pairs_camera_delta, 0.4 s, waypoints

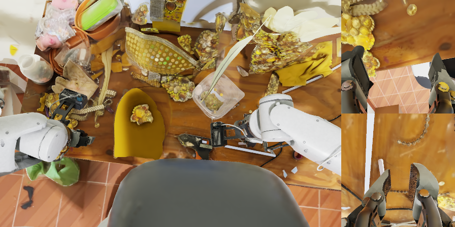R 221 61 918, -10 21 97, -5 -98 20, 24. L -271 63 878, 5 4 100, 95 32 -6, 77. Camera 944, 0 -20 -98

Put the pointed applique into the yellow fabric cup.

R: position x=+0 y=+0 z=+0 grip=+1 | L: position x=-72 y=+31 z=+25 rotation rx=-1.3 ry=-1.0 rz=-3.8 grip=+1
